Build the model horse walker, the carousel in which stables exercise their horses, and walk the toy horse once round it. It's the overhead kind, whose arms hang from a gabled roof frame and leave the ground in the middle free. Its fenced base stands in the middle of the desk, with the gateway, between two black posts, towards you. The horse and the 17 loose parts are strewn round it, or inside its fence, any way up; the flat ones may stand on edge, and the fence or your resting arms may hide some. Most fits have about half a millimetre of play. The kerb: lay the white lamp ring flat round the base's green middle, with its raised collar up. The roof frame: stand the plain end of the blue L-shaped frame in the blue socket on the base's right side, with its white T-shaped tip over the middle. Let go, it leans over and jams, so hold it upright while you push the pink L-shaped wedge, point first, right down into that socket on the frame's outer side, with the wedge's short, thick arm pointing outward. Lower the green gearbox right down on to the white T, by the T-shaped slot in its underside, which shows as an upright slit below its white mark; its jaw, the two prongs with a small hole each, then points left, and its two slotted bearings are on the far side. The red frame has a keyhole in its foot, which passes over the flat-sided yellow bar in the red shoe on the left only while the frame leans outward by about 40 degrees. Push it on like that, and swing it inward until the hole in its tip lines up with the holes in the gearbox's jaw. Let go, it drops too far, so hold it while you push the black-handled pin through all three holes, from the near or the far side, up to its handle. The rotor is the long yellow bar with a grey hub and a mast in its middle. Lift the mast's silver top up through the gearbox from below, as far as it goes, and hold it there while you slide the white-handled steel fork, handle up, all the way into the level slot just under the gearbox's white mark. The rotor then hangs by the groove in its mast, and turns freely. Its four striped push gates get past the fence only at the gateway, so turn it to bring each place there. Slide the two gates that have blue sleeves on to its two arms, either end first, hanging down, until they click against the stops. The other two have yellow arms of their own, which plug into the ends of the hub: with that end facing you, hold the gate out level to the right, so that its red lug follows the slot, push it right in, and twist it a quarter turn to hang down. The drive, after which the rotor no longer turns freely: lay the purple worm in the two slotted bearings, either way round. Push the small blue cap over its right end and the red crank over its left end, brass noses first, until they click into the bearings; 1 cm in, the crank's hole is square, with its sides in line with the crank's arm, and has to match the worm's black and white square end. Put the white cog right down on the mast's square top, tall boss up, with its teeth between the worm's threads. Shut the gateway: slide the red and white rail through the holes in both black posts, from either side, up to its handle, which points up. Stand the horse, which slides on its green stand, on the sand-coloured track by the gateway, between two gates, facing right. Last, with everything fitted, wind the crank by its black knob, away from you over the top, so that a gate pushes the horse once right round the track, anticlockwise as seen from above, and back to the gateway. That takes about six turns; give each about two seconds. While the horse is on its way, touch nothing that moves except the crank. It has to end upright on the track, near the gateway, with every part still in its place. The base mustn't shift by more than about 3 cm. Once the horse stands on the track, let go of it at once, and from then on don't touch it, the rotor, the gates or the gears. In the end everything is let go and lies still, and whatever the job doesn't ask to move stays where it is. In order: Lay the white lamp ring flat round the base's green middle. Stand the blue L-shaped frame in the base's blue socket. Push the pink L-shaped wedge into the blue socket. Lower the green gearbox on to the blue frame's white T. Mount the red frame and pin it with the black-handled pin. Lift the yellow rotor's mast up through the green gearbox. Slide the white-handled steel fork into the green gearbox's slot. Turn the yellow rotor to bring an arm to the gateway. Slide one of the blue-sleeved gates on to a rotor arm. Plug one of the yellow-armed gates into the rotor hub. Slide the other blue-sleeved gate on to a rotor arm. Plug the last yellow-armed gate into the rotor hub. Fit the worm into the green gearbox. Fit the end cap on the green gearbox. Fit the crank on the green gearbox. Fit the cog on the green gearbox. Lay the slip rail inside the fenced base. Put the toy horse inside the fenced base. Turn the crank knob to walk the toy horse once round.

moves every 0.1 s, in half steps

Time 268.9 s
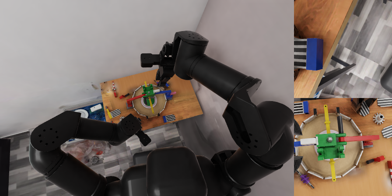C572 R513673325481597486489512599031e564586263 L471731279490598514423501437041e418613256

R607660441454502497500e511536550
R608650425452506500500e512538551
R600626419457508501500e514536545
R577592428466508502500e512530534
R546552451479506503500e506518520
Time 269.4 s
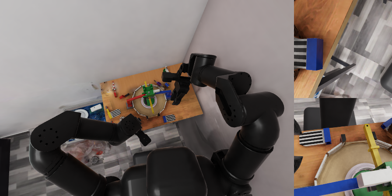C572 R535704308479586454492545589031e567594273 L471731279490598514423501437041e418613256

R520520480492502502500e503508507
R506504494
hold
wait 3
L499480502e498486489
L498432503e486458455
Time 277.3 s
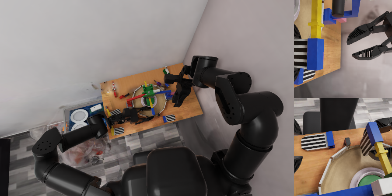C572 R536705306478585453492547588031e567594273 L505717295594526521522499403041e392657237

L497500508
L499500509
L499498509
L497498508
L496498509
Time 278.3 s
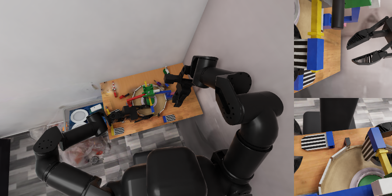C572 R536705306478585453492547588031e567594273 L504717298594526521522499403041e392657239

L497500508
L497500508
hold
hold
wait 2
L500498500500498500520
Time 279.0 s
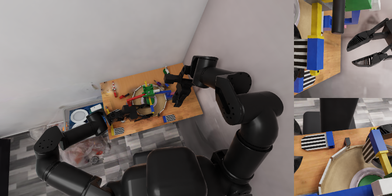C572 R536705306478585453492547588031e567594273 L504717300594526522522499403041e392657239

L500498500500498500520
L500500500499500502517
L498500499499500502508
L499500497
hold
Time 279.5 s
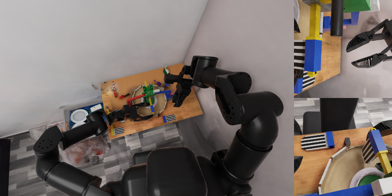C572 R536705306478585453492547588031e567594273 L504717300594526522523499403060e392656238

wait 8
L489484498
L479470496
L472450484502496501460
L470438469501492503460
L484438454497482505460
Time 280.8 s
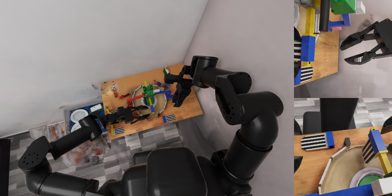C572 R536705306478585453492547588031e567594273 L498709296593528525526499404033e387652228

L500444445496472507473
L508452448496470507484
L507460459495470508494
L502472475495472508500
L500476486496472509500
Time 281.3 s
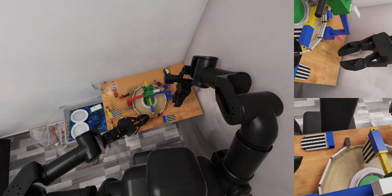C572 R536705306478585453492547588031e567594273 L496700286577539550556497417003e383653205

L497488501496470509500
L499494509496472509500
L499504513495480508500
L501504513498488506500
L497504515500490504500
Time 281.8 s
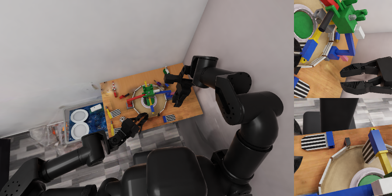C572 R536705306478585453492547588031e567594273 L495700290561546564572499431003e383651210

L500504512498492503500
L500504512499492502500
L500504512499492502500
L498506511497494501500
L499506509
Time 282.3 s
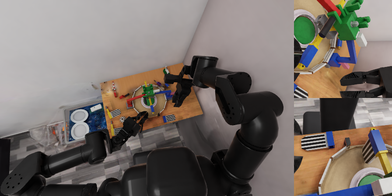C572 R536705306478585453492547588031e567594273 L494702292556548567577500436003e384649215

L498506511499496502500
L499504509
L500502507
L499502509500498500500
L500504507
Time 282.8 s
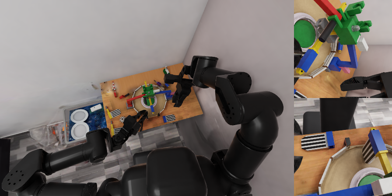C572 R536705306478585453492547588031e567594273 L494702294554549568578500438003e384648218

L500504507499498502500
L499504509
L499502509500498500500
L499502509
L500502507499496502500
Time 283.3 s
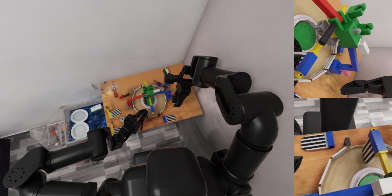C572 R536705306478585453492547588031e567594273 L493704296552550569580500440003e385648220

L500502507
L500502507
L498502506
L500500504
hold
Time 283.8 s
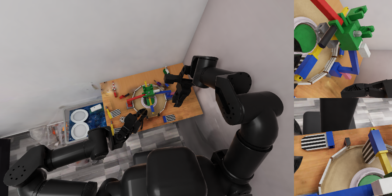C572 R536705306478585453492547588031e567594273 L493704297551550569580501440003e386647222

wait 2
L503498502496496502500
L503498502492492505500
L504494500488488507500
L504492500485486509500
L508488503484486511500
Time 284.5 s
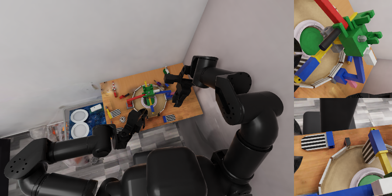C572 R536705306478585453492547588031e567594273 L493705297540562568586499450003e389642231

L506488506484484514500
L506488506488486511500
L506490506490488508500
L502494504495494504500
L502494504
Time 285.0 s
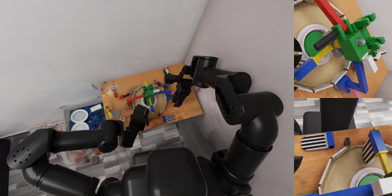C572 R536705306478585453492547588031e567594273 L494703297529571564591501459003e395634241

hold
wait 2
L501498503500504500500e498500496
L506496506501516498500e490500482
L503494509504528498500e483500468
L492496509503530499500e478502460
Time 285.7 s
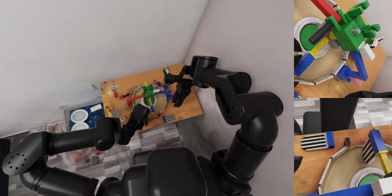C572 R536705306478585453492547588031e567594273 L495702298538570561585500447003e393634238

L481502504498524503500e482504462
L482502502498516503500e487502475
L490498505e496500488
L495500504
hold
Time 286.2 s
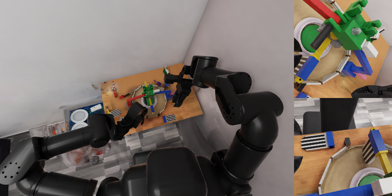C572 R536705306478585453492547588031e567594273 L493703298544571555577501436003e391634233

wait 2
L504508505
L510516511
L513522513
L513524513
L510518511
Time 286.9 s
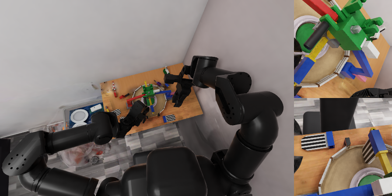C572 R536705306478585453492547588031e567594273 L495706301545571555577501436003e393635237

L508510503498492499500
L509504501500486500500
L514504493500488500500
L517500492498486499500
L523500494498486499500
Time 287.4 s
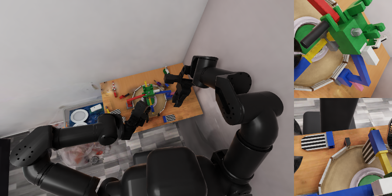C572 R536705306478585453492547588031e567594273 L497707302537571560585501447003e396635243

L531500496500490500500
L531504496498492499500
L529502500498494499500
L528502504499494502500
L530500510500492500500
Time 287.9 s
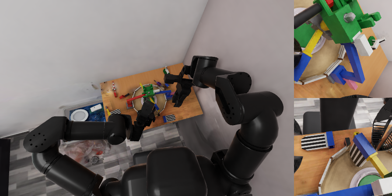C572 R536705306478585453492547588031e567594273 L504707303532571563589501454003e403635253

L523500505
L520502506500494500500
L522500514500490500500
L526502515498492499500
L520500510
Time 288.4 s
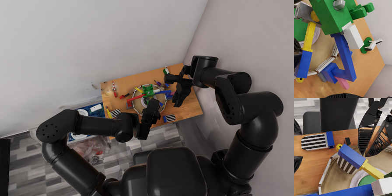C572 R536705306478585453492547588031e567594273 L509707306528571565592500460003e410636260

L517500514500494500500
L517500518500492500500
L519502519500492500500
L515500517500492500500
L512500515498494499500
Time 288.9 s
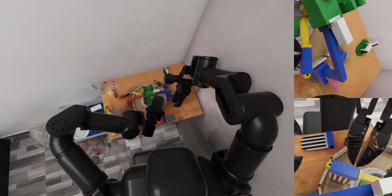C572 R536705306478585453492547588031e567594273 L513707310524571566594500466003e416636265

L509500515500494500500
L509500515
L510502511500496500500
L507500512
L506500509498496499500
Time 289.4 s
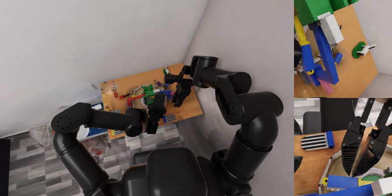C572 R536705306478585453492547588031e567594273 L515707314521571567595500470003e420637267

L506500509
L505500508500496500500
L503500507
L503502507
L503502507500498500500
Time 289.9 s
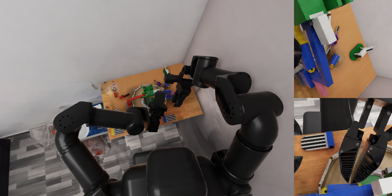C572 R536705306478585453492547588031e567594273 L515707316519571568596500472003e421637268

L504502505498496499500
L502500504
L501500506
L503500507500498500500e511490505
L504500505e513488506
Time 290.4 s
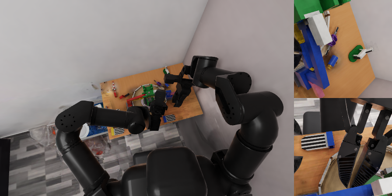C572 R536705306478585453492547588031e567594273 L516707318518571568597499475003e423636269

L501500506501498503500
L500502507499496502500
L501500506
L501500506
L502500504
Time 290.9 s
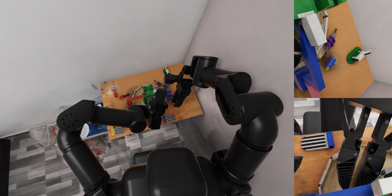C572 R536705306478585453492547588031e567594273 L516707320516571568597500477003e424635269

hold
hold
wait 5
L496484483
L493470470
L492470468502502501525
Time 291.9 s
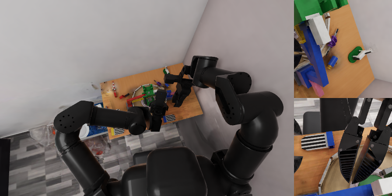C572 R536705306478585453492547588031e567594273 L515704316517571568597500476006e423634268

L490482475502504501525
L489488474500506500519
L489488474499506502507
L490486475499506502500e486474484
L490486475502506501500e488472482
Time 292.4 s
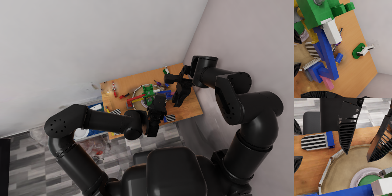C572 R536705306478585453492547588031e567594273 L514701310519572567596501471027e419630266

L489490484
L488496482499508502500
L484498480498512503500
L481498478500514504500
L483498475500514504500
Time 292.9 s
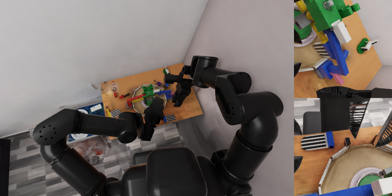C572 R536705306478585453492547588031e567594273 L511700304524573564593503462027e414627261

L482498476500512504500
L481498478500514504500
L480500480500516504500
L479500481500516504500
L477500480500516504500
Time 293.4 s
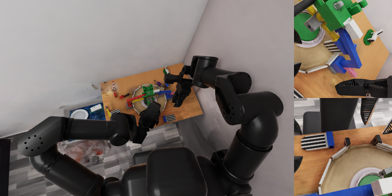C572 R536705306478585453492547588031e567594273 L506700298530575559585507448027e407625253

L483498489501510503500
L483498489500510504500
L480500483500516504500
L478500483500518504500
L478500486500516504500
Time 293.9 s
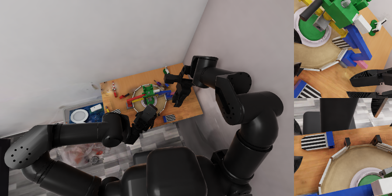C572 R536705306478585453492547588031e567594273 L502700294535576554577509437027e402624246

L477500488500516504500
L474500485500518504500
L474500485498518506500
L478500490500514504500
L478498493500514504500
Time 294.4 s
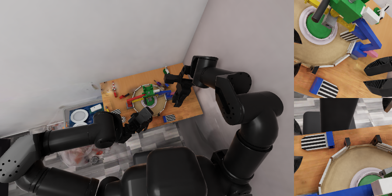C572 R536705306478585453492547588031e567594273 L496701289540579546564511424027e396624238

L475500491500516504500
L472500492501518506500
L478500493501514503500
L480498494501514503500
L477500492500518504500
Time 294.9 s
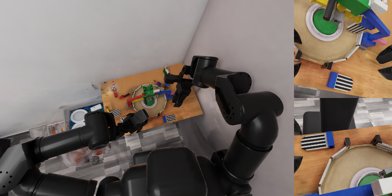C572 R536705306478585453492547588031e567594273 L491702286544582538550512414027e392626231

L474500493498520506500
L481498497500512504500
L479498499502512504500
L474502495500520504500
L472504492498522506500
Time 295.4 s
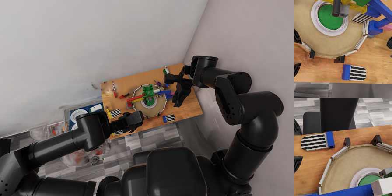C572 R536705306478585453492547588031e567594273 L484702284546584529534513407027e390629226

L481502497501512503500
L481502497501512503500
L475504494500520504500
L473504494498520506500
L483504496498512503500
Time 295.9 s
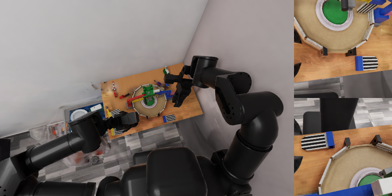C572 R536705306478585453492547588031e567594273 L478703282546587521518514403027e387633222

L482504498499514502500
L475504498500520504500
L472506499498520506500
L481504500499512502500
L480504501499512502500
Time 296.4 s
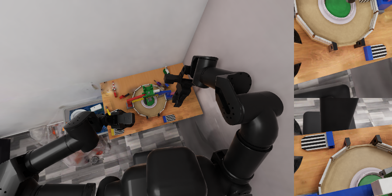C572 R536705306478585453492547588031e567594273 L473704282545589512502513401027e386636218

L476506501498518503500
L472506503497520505500
L480506501498514503500
L481506504501512503500
L476508504500518504500
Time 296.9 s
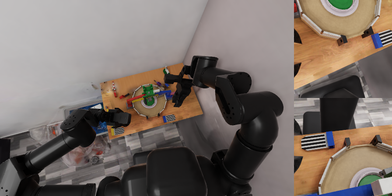C572 R536705306478585453492547588031e567594273 L467705282542591504485512402027e385638217

L472508506497518505500
L478508505498514503500
L478508505498514503500
L475508505498518503500
L473508509500518504500
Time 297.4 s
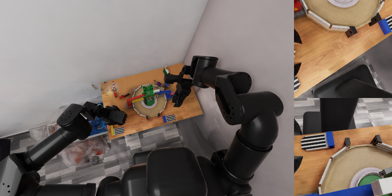C572 R536705306478585453492547588031e567594273 L460707284538592496469509405027e385638218

L477508506500514504500
L478508508498516503500
L475510510497518505500
L471510512498518506500
L475508510500516504500
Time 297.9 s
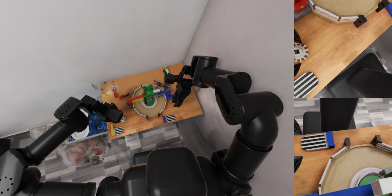C572 R536705306478585453492547588031e567594273 L454708286533594489454506411027e386637222

L476510511500516504500
L474510511498516506500
L474510511497516505500
L474510511497518505500
L474510514498518506500
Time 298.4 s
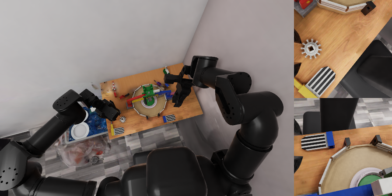C572 R536705306478585453492547588031e567594273 L448710289527595483440503420027e388636228

L473510516500516504500
L474510514498516503500
L474510514497516505500
L481508511500510504500
L482506512501510503500
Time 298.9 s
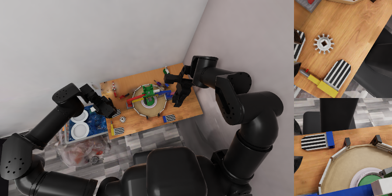C572 R536705306478585453492547588031e567594273 L442712292521595479430500428027e391635234

L480506513500514504500
L476508518500514504500
L476510518498514503500
L479510515498512503500
L480508516500512504500
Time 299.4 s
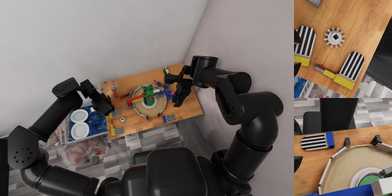C572 R536705306478585453492547588031e567594273 L436713296515596476422496438027e394635240

L482506517500512504500
L484506518498510503500
L483508515499510502500
L485508512499508502500
L486506510501508503500
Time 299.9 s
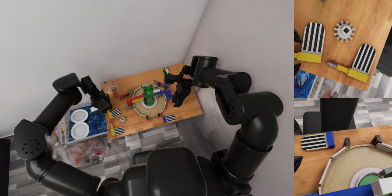C572 R536705306478585453492547588031e567594273 L432715300510596474417494445027e397635246

L488504511501508503500
L489504510499506502500
L492504509
L495504508499504502500
L495504508
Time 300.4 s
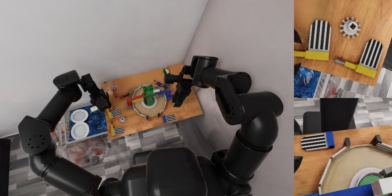C572 R536705306478585453492547588031e567594273 L430715303508596473414492449027e399636249

L496504507500504500500
L494504506
L494502506499504502500e510492511
L495502504e511490512
L494502506
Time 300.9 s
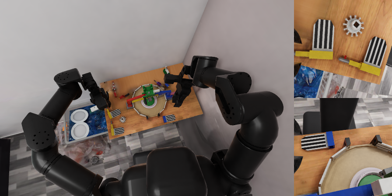C572 R536705306478585453492547588031e567594273 L429716304506596472413492452027e402636252

L494502506500502500500
L497502505
L498504503500504500500
L495502504
L495502504
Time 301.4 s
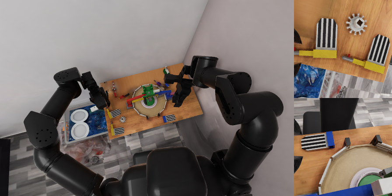C572 R536705306478585453492547588031e567594273 L428716306505596472412492453027e403636253

L495502504499502502500
L497504505
L498502503
Le507492504
Le505490503
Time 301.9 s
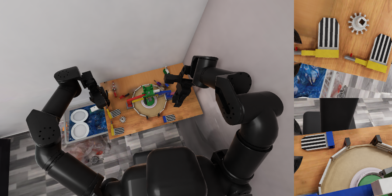C572 R536705306478585453492547588031e567594273 L427717307505596472412491454027e404636255

hold
hold
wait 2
L503528492e497508498
L506578475500502500500e491526496
L506592466e487532494
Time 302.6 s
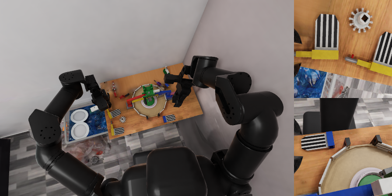C572 R536705306478585453492547588031e567594273 L428726304504596473411491455027e404638255

L504550476e492518495
L502512494
hold
hold
hold
L500500500500500500473
